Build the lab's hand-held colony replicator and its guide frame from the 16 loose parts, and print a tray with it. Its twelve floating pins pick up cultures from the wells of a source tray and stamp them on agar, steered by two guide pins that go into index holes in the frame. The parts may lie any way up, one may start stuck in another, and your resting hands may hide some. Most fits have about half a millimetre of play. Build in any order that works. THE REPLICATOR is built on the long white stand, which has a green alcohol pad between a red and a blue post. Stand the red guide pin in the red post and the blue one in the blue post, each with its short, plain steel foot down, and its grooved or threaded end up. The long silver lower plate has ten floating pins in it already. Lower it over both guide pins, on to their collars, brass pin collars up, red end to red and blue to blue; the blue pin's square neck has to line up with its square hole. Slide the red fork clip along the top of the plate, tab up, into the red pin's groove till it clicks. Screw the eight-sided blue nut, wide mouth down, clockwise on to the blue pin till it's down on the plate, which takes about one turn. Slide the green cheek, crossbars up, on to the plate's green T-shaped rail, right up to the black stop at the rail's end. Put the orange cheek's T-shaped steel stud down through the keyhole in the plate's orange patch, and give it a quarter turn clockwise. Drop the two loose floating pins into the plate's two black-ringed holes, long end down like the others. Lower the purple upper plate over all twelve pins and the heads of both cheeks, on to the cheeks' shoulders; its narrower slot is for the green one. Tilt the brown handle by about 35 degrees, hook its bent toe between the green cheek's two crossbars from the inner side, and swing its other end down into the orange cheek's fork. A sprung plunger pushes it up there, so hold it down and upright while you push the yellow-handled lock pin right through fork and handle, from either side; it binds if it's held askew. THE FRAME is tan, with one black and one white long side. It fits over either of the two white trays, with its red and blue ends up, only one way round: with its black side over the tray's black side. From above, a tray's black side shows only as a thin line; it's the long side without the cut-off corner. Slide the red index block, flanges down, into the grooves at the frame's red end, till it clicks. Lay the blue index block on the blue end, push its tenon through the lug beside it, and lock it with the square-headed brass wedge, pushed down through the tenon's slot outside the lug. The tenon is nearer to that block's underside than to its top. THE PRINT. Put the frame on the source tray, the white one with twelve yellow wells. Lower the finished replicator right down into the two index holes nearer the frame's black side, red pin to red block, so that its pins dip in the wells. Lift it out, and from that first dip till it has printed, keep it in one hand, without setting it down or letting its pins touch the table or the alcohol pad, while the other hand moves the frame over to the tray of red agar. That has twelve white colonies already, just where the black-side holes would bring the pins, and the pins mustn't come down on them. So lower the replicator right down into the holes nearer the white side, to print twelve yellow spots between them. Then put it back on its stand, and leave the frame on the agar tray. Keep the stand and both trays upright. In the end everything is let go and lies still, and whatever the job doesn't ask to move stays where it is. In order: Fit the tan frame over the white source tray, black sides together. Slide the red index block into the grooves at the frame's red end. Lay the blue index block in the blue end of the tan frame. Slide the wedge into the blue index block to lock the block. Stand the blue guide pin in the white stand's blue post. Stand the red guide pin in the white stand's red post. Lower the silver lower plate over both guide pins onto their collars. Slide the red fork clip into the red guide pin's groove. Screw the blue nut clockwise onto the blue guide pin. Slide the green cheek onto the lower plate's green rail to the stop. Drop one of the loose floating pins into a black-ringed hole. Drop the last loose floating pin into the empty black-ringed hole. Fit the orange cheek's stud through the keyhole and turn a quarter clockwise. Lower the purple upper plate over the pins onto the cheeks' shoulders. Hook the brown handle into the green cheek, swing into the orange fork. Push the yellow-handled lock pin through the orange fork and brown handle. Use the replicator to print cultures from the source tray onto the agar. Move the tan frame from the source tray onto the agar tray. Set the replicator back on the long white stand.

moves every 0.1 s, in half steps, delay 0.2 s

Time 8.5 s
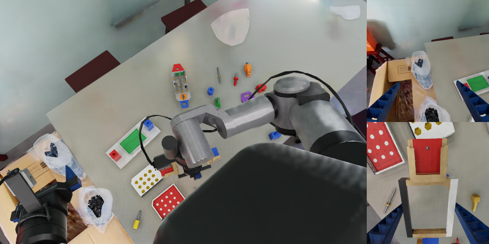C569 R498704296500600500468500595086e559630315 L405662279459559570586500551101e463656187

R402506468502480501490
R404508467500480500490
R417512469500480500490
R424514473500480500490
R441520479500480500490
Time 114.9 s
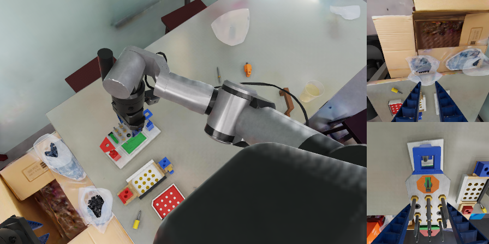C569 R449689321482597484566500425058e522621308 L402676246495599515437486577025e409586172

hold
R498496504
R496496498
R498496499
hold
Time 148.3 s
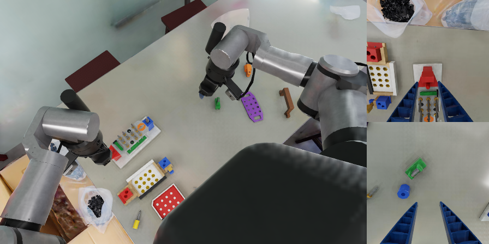C569 R518705366487599500443493418040e574618321 L431694302498600497430501571035e429610239

R523516530501494485500
R517512524501494489500
R507506513501498494500
hold
hold
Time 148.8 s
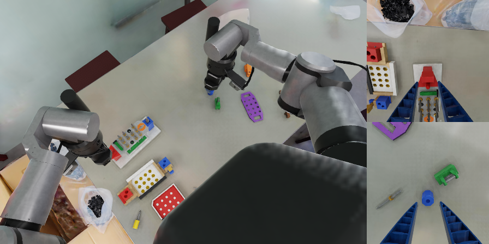C569 R525709373499600501447500415040e565618323 L431694302498600497430501571035e429610239

hold
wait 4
R500512500500498500500
R500526500
R500530500
R500528500
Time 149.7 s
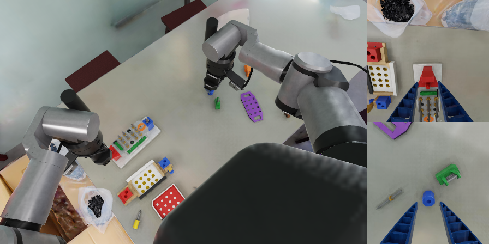C569 R524711373499600501448500415040e563618323 L431694302498600497430501571035e429610239

R500522500
R500520500
R499510502500500500471
R499504502500500500471
R499500502500498500483
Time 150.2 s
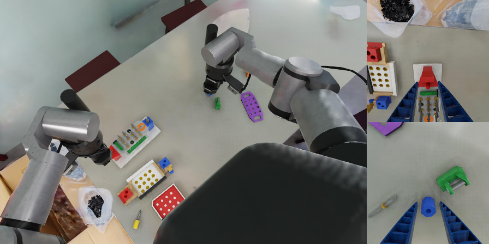C569 R524717372500600500448500415029e559620322 L431694302498600497430501571035e429610239

R502500501500500500489
R501500503500500500489
R500500500500500500489
R500488500
R500474500
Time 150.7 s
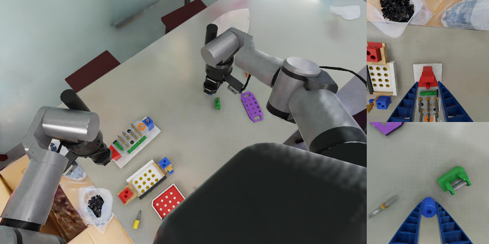C569 R524717373500600500448500415024e559620322 L431694302498600497430501571035e429610239

R504472502
R502476501
R503488499
R503496499
hold
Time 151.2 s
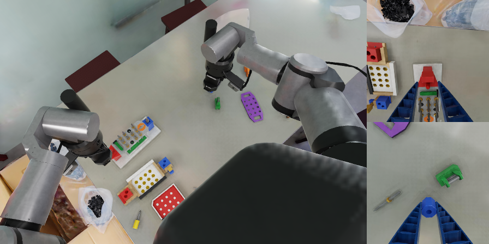C569 R524712373500600501448500414024e562619323 L431694302498600497430501571035e428610239

hold
hold
R497474496500490500490 L490494479502500501500
R493450496500480500490 L480486461504500502500
R483422494500464500490 L462480434505502503500
R476402490500454500490 L457476420506502501500
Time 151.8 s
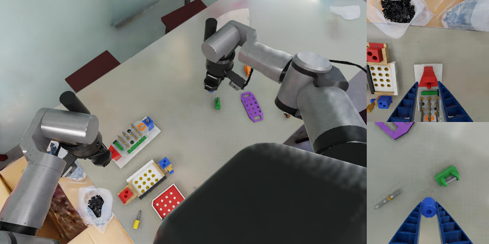C569 R524707372500600500454500411024e564616324 L429693299498600498430500571035e424609233

R455412482501430503490 L447472401508500502500
R443432476503412504490 L447466392508500502500
R437462466502406501490 L445466392508500502500
R438478467502406501490 L447468397511500501500
R436490463500406500490 L452472404508500502500
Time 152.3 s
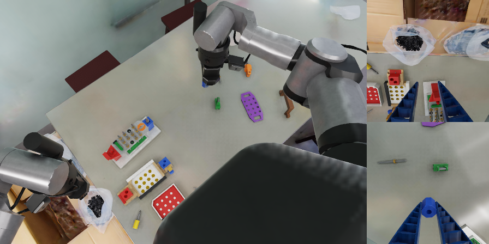C569 R514689366500600500519500402024e565610326 L417685275496600505430494571035e410604207

R436490463500406500490 L456474410506500501500
R434492462500406500490 L464476426506500501500
R434492462500406500490 L465478431505500503500
R435496465502406501490 L475484443506500501500
R437498466502406501490 L476486450
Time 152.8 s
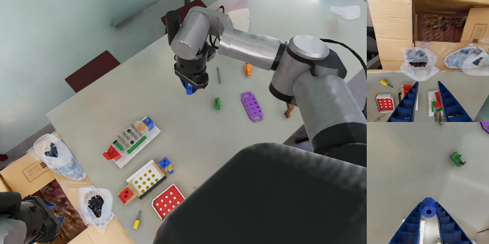C569 R500688357500600500583500444024e556609327 L407678256495599511431489571035e407594183

R437500466500406500490 L481490461
R435502465500408500490 L485492472502500501500
R433504464502408501490 L494496486
R434504462502406501490 L498498495
R435504465502406501490
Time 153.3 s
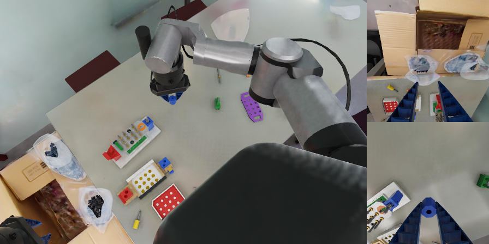C569 R483688347500600500593500536024e542609325 L401675246495599514430486570035e409587172

R437504466500408500490
R441504466500414500490e444506474
R445504468500420500490e451506473
R457502474500434500490
R464500482502444501490
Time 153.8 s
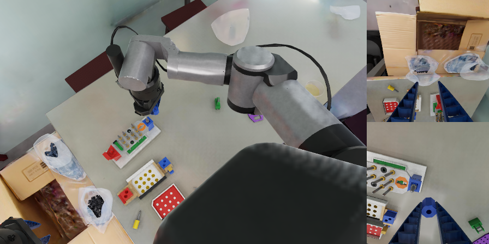C569 R469690338500600500536500593024e529609320 L401675246495599514430486570035e409586172

R474498489500456500490
R480498490500466500490
R490498497500484500490
R495500497
hold
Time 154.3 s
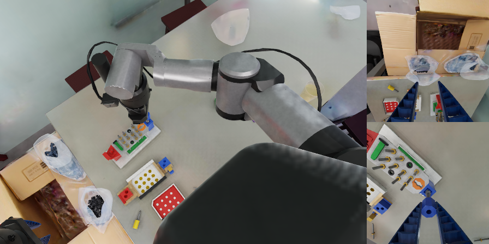C569 R463690335501600500501500600024e523608317 L402675246495599514430486570035e409586172

hold
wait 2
R497504501
R496510500501500503490
R497510501
R502512501
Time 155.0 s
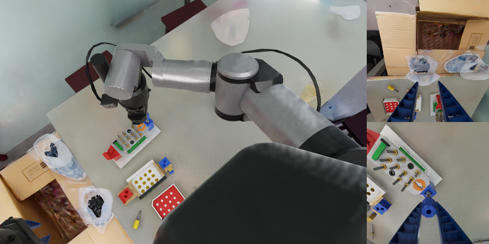C569 R463690335500600500501500600024e522609316 L402675246495599514430486570035e409586172

R504510502
R504510502
R502512501
R502516501
R503516499
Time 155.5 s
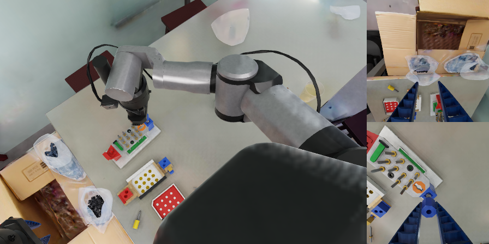C569 R462692335499600500501500600024e523609316 L402675246495599514430486570035e409586172

R503514499
R502512501
R502512501
R500512500
R500512500
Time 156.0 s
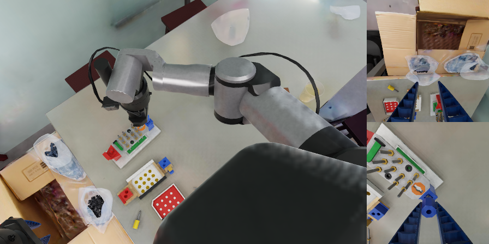C569 R463694335500600500501500600024e522610315 L402675246495599514430486570035e409586172

R500512500
R500512500
R501510498
R501506498
R500504500
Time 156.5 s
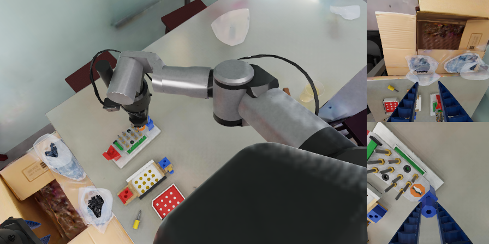C569 R463697335500600500501500600024e521611314 L402675246495599514430486570035e409586172

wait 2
R500502500500536500490
R500506500500570500490
R500508500500580500490
R500510500500582500490
R500508500499582502490
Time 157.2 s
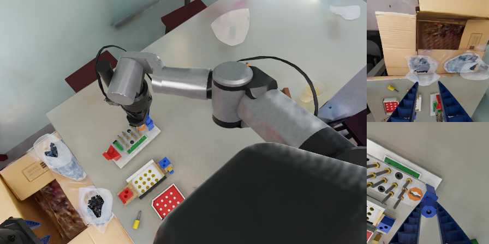C569 R463698335500600501534500594024e521612313 L402675246495599514430486570035e409586172

R500506500499582502490
R500504500499582502490
R500502500500582500490
R500500500500580500490
R500500500500580500490
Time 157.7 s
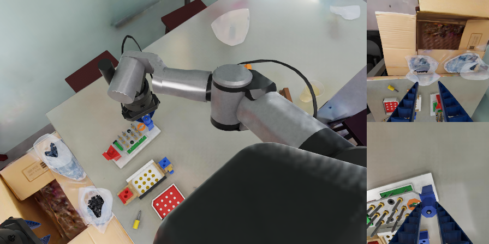C569 R463699335500600500593500536024e521613313 L402675246495599514430486570035e409586172

R503504499499580502490
R501506498499580502490e507520495
R502508501499582502490e505520491
R501508498499582502490
R501504498500582500490
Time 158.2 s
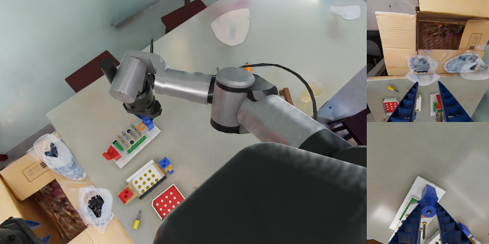C569 R463699335500600500595500469024e522616312 L402675246495599514430486570035e409586172

R501500498500582500490
R500500500500580500490
R501502498499580502490
R501506498499580502490
R501506498499580502490
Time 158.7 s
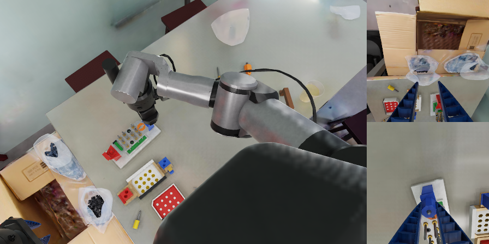C569 R463699335500600500546500411024e523618311 L402675246495599514430486570035e409586172

R500504500500582500490
R500502500500582500490
R500500500500582500490
R500500500499580502490
R501500498499580502490
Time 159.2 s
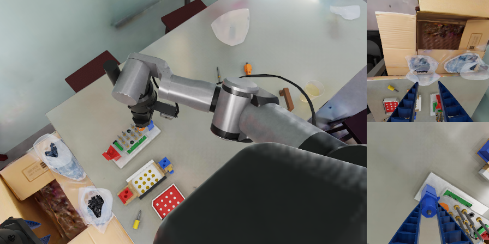C569 R463699335500600500463500407024e524622310 L402675246495599514430486570035e409586172

R500504500500582500490
R498506499500582500490
R498504499500582500490
R500504500499546502490
R500500500500500500490
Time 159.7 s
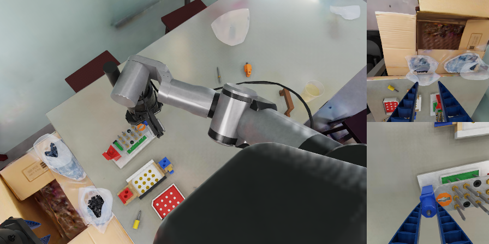C569 R463700335500600501413500451024e523624308 L402675246495599514430486570035e409586172

R500500500500500500490
R500500500500506500490
hold
hold
hold
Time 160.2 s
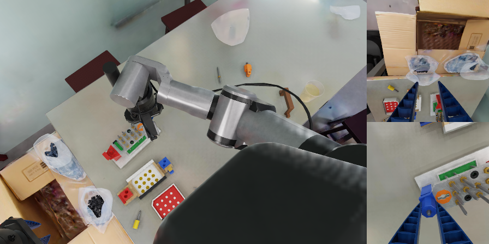C569 R463700335500600501408500461024e523624307 L402675246495599514430486570035e409586172

R500500500500502500514
R500500500500502500510
R500496500500500500507
R502490501
R502476501
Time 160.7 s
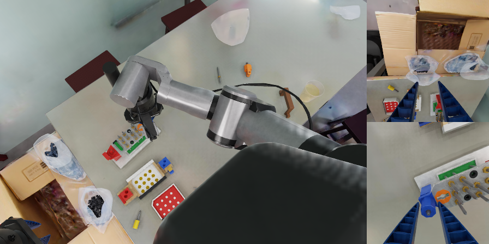C569 R463700335500600501407500462034e523624307 L402675246495599514430486570035e409586172

R501464503
R499462502
R498466504
R501480503
R501492503
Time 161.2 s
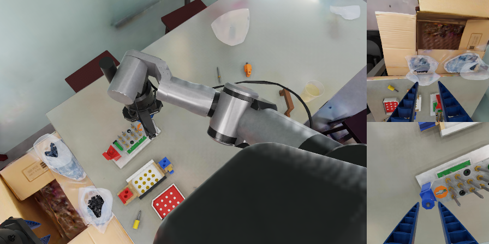C569 R463694334500600501407500462034e524623308 L402675246495599514430486570035e409586172

hold
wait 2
R517480506500480504500
R532462512500460509500
R570466526502456510500
R596474533503456508500
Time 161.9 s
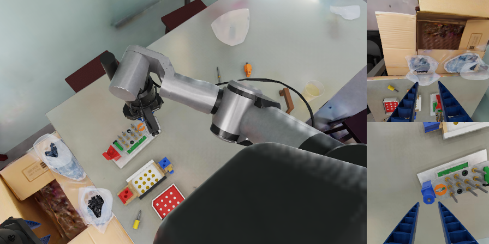C569 R464689335497600500412498453034e528623311 L402675246495599514430486570035e409586172

R621486541503456508509e643496545
R629492543504456509509e655480540
R640500551508458506505
R638504545505458507500
R637508544507460508500
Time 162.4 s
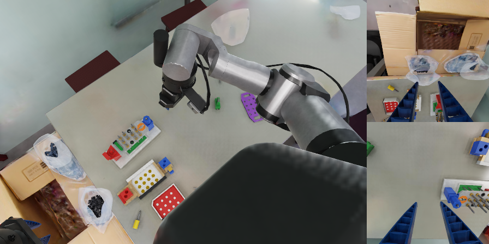C569 R489683344488599500440492420042e558623320 L402675246495599514430486570035e409586172

R635512544507460508500
R624524538505462507500e606464477
R613534537508466506500e584468475
R590552525507468504500
R568564516504472504500
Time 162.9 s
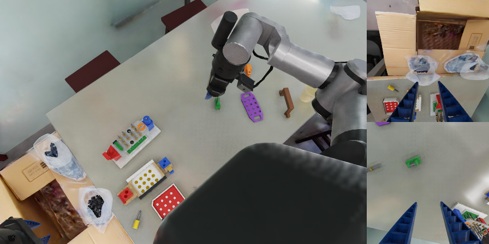C569 R522686356478597500480496402042e588617317 L402675246495599514430486570035e409586172

R540564509504478504500
R525562504503484504500
R513550500503486504500
R512540499501490503500
R508520497
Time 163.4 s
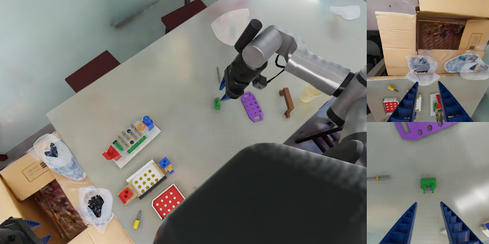C569 R531699359474597500500500400042e594618313 L402675246495599514430486570035e409586172

R504510496
hold
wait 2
R496518498
R494534499
R490538497
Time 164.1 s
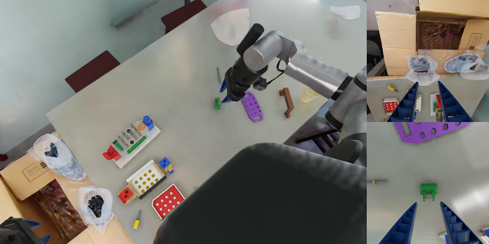C569 R532703359473596499503500400042e593620312 L402675246495599514430486570035e409586172

R489534499
R491528500
R492522503
R495510502501500498471
R497502501501500498471
